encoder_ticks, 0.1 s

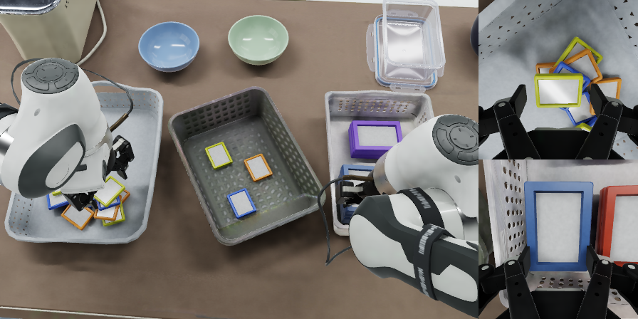R joints 2 -16 28 -158 19 155 12, 382 -198 45, 19 10 -98, 6 -99 -9, 66. L joints -27 -15 4 -154 4 138 101, 376 283 39, -1 4 -100, -84 55 2, 75. Camera 11 -2 858, 48 4 -88, 8 -100 -1
2066,1863,2371,250,2268,3813,2180,66,1741,1874,2093,295,2095,3617,3192,75

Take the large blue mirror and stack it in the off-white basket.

2066,1863,2371,250,2268,3813,2180,80,1741,1874,2093,295,2095,3617,3192,42
